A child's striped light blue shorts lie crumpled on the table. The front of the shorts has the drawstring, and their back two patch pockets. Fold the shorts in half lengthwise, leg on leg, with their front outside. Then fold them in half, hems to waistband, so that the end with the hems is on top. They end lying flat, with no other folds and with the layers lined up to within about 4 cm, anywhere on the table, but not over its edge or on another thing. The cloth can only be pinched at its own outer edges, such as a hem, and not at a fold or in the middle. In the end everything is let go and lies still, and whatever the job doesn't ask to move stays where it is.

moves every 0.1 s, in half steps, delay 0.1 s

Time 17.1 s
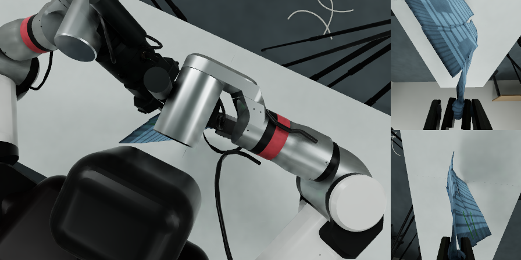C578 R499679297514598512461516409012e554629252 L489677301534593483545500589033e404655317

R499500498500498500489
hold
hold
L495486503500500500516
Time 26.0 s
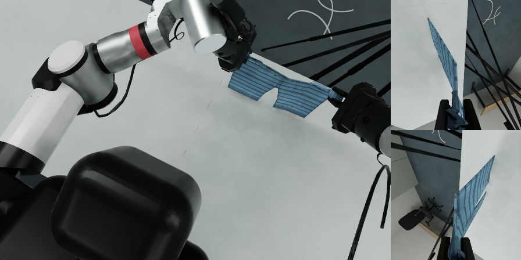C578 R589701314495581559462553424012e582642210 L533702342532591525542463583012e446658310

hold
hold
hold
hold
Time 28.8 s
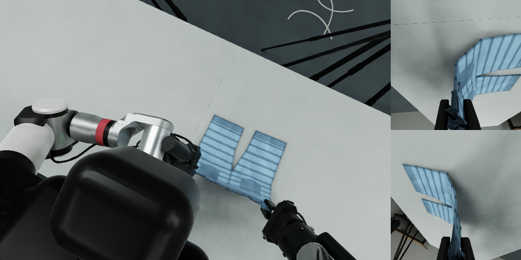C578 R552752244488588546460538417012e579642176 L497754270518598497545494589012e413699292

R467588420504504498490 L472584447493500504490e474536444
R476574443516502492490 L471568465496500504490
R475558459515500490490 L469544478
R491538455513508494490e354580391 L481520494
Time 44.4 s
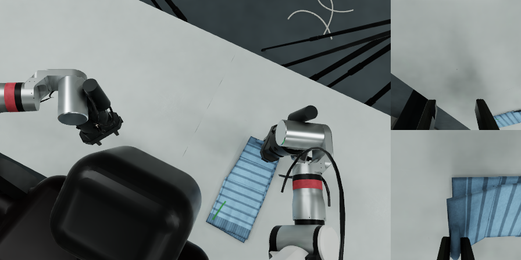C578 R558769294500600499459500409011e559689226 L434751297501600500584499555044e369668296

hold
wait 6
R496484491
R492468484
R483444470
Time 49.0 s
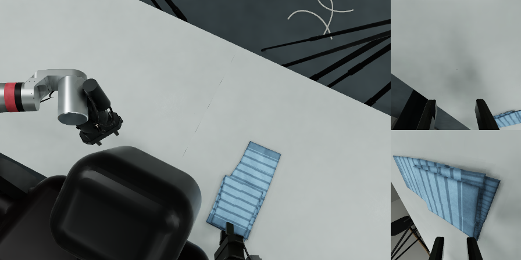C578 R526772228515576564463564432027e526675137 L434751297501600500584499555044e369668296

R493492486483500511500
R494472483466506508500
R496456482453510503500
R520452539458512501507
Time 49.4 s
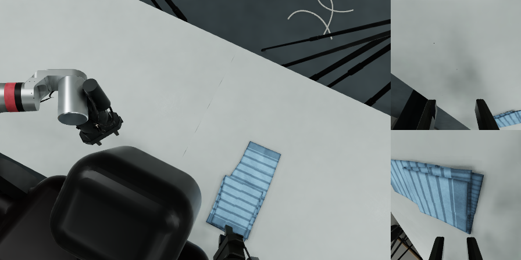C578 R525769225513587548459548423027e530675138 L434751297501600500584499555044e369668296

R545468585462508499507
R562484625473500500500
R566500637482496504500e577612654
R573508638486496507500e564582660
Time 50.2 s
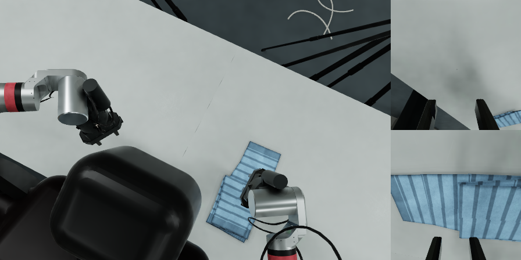C578 R546768265506599511457512411033e550702187 L434751297501600500584499555044e369668296

R553508610486498507500
R541506582487498506500
R529502564491498504500
R515502530495500503500
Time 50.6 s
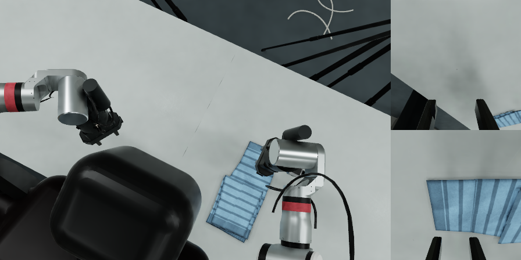C578 R556770285501600501458501409033e554699214 L434751297501600500584499555044e369668296

R504500512
hold
hold
hold
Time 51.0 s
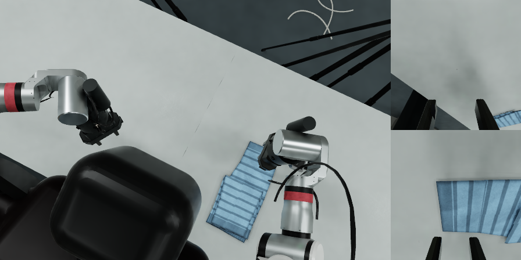C578 R557771288500600500458500409033e554697220 L434751297501600500584499555044e369668296

hold
R505516511
R509530522500498500500
R511544526
R512552528500498500500
R507548514
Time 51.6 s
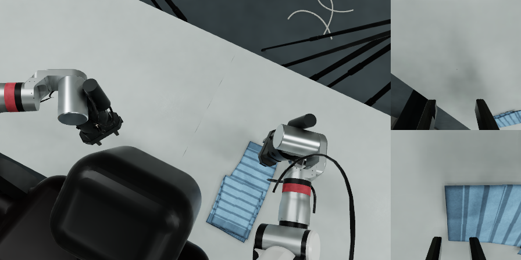C578 R559778292500600500459500409033e552696225 L434751297501600500584499555044e369668296

R503536505
R500520500500500500466
R500506500500500500466
R501498502500500500479
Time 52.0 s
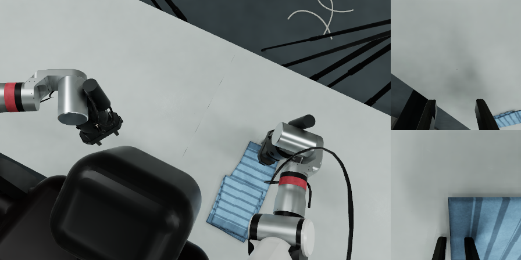C578 R559784293500600500460500409016e549695230 L434751297501600500584499555044e369668296

R503498501500500500489
R502500499500500500489
R502500499500500500489
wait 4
R498482496
R497466495
R497438486
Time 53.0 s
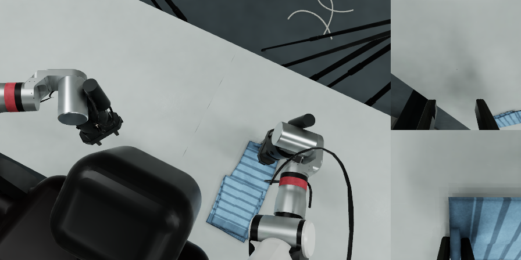C578 R559782293500600500460500408011e550695229 L434751297501600500584499555044e369668296

R494418479
R487404464
R479402453
R472410436504500498490
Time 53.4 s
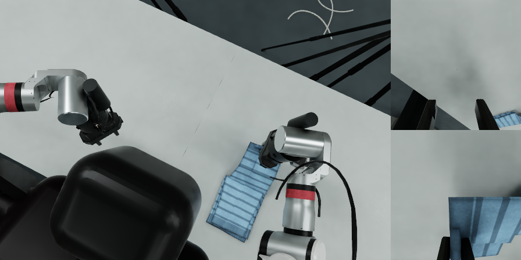C578 R556764288499600500460500409011e555696218 L434751297501600500584499555044e369668296

R468418427507500496490
R461436412514500493490
R458448407522500491490e524484365
R453470396529502490490e508474333
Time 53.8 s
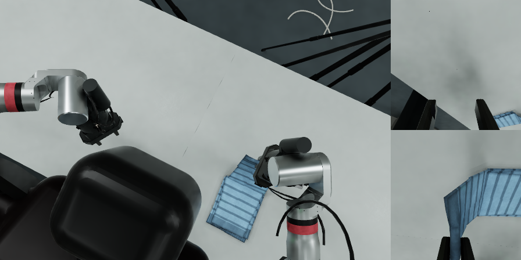C578 R548748273503600509459509409011e557697198 L434751297501600500584499555044e369668296

R452484390533500486490
R446506386538502486490
R448520387542504486490
R447544388538504488490
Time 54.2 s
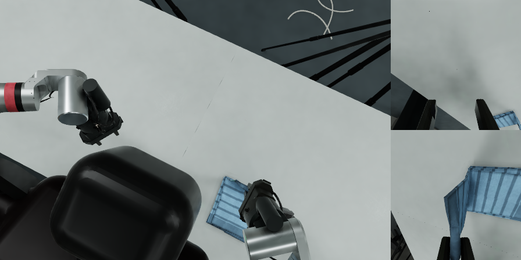C578 R539745255513592537461539416011e549690163 L434751297501600500584499555044e369668296

R447560390535504489490
R453576401529504490490e362420415
R457584410527504491490e389450457
R463582427516504496490
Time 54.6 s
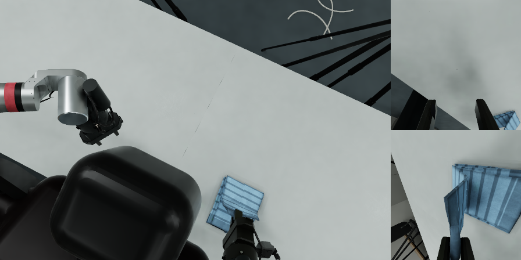C578 R531756237522577560466564431011e523675137 L434751297501600500584499555044e369668296

R474574448508502498490
R482556469505502497490
R485544478504502498490
R492522493
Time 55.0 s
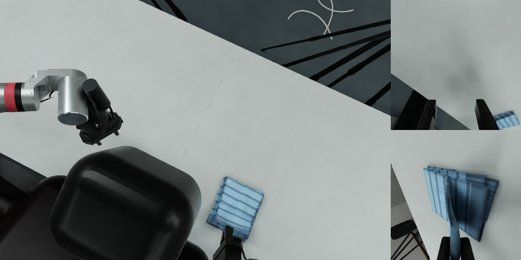C578 R526770227525572564466569436011e514675136 L434751297501600500584499555044e369668296

R496508500
hold
hold
hold
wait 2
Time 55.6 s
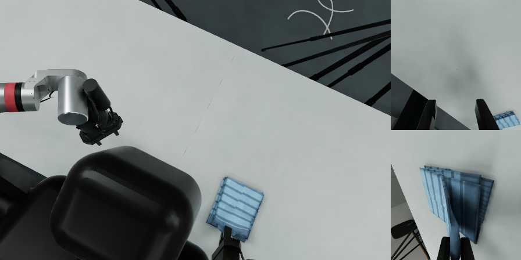C578 R526772226525572565466570437011e513676136 L434751297501600500584499555044e369668296

hold
R499502498500500500518
R499502498500500500517
R500500500500500500514
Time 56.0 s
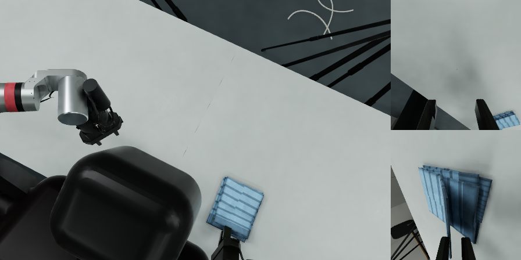C578 R525772226525572565466569436019e513676136 L434751297501600500584499555044e369668296

R502496504
R501496502
hold
hold
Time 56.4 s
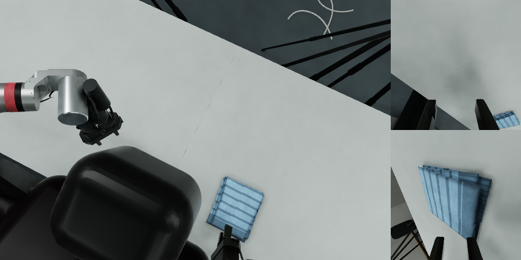C578 R525772226525572565466569436027e513676136 L434751297501600500584499555044e369668296

R497496495493500504500
R494494487487500509500
R494480483471500514500
R493470481461502515500
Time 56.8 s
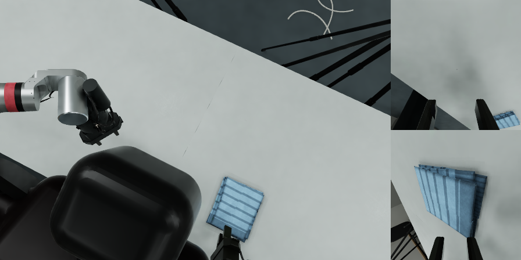C578 R524771225522578559463562431027e515675136 L434751297501600500584499555044e369668296

R521444492456504511500
R547432490452504511500
R581436491466498508500
R600452486479492506500e623464519
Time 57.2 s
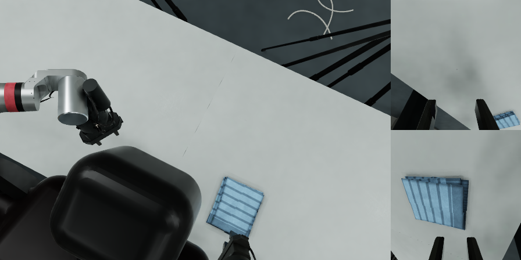C578 R529761221514594530456533417027e525672136 L434751297501600500584499555044e369668296

R601466474480492505500e608448520
R594470478484494504500
R571478480488496504500
R553484485490496503500
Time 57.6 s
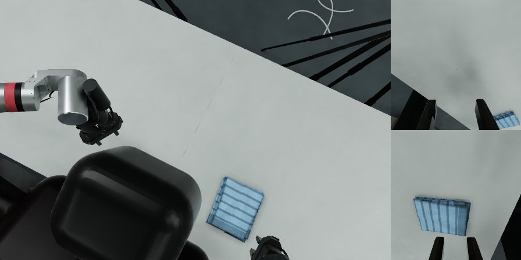C578 R547754217508598519458520412027e546664140 L434751297501600500584499555044e369668296

R525492492
R512498496
hold
hold
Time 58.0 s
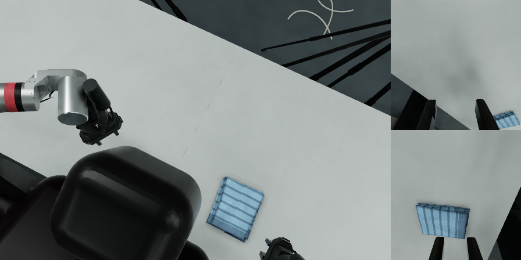C578 R552753216507599516459517411027e551660141 L434751297501600500584499555044e369668296

hold
hold
hold
hold
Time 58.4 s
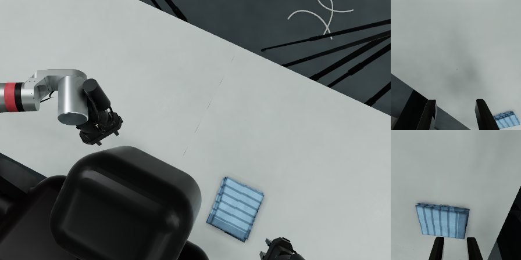C578 R552753216507599516459517410027e551660141 L434751297501600500584499555044e369668296

hold
hold
hold
hold
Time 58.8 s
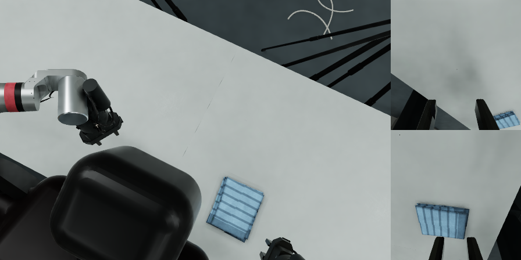C578 R552753215507599515459517410027e551660141 L434751297501600500584499555044e369668296

hold
hold
hold
hold
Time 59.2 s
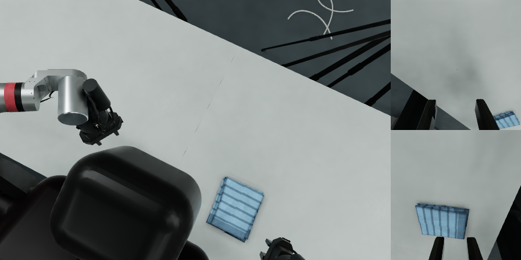C578 R552753215507599515459517410027e551660141 L434751297501600500584499555044e369668296

done
